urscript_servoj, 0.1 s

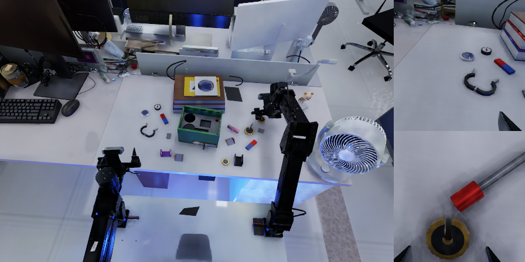R joints -4 132 112 -52 -4 -11, 517 -320 31, 25 4 -97, 15 -99 0, 57. L joints 4 1 0 -9 0 -2, 243 315 117, 97 6 -23, 8 -100 4, 88. Camera -137 9 932, 52 1 -85, 5 -100 2
servoj([-0.0707, 2.3059, 1.9573, -0.9130, -0.0726, -0.1863]) # right
rq_move(89) # right
servoj([0.0759, 0.0230, -0.0008, -0.1600, -0.0081, -0.0318]) # left
rq_move(0) # left

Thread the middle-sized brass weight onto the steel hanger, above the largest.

servoj([-0.0707, 2.3204, 1.9490, -0.8927, -0.0740, -0.1871]) # right
rq_move(87) # right
